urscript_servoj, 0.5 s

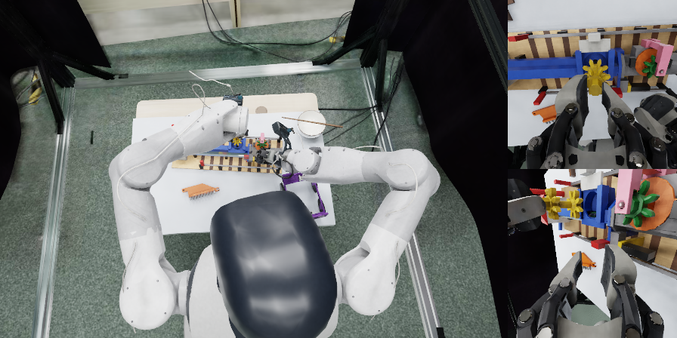R joints 20 -58 -56 -106 83 -7 -6, 462 -18 125, 44 69 -58, -4 -63 -78, 22. L joints -14 -80 32 -73 -47 38 -44, 526 50 157, 25 -3 -97, -13 -99 0, 15. Camera 9 16 1235, 33 -2 -94, -5 -100 0
servoj([0.3456, -1.0205, -0.9784, -1.8475, 1.4537, -0.1229, -0.0976]) # right
rq_move(210) # right
servoj([-0.2389, -1.3953, 0.5609, -1.2684, -0.8287, 0.6634, -0.7646]) # left
rq_move(226) # left

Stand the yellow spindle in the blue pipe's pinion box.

servoj([0.3455, -1.0207, -0.9781, -1.8474, 1.4544, -0.1221, -0.0969]) # right
rq_move(208) # right
servoj([-0.2144, -1.4032, 0.5645, -1.2570, -0.8266, 0.6604, -0.7477]) # left
rq_move(255) # left
